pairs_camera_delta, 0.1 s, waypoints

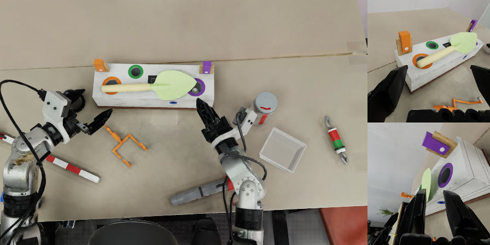R 43 -42 873, -42 -81 41, 40 24 88, 23. L -200 -46 842, 62 -58 52, 78 51 -36, 86. Camera 924, 0 -29 -96

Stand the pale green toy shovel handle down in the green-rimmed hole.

R: position x=-7 y=+0 z=-3 rotation rx=+0.9 ry=-0.8 rz=-1.1 grip=-1 | L: position x=+0 y=+1 z=+1 rotation rx=+0.2 ry=-0.2 rz=-0.3
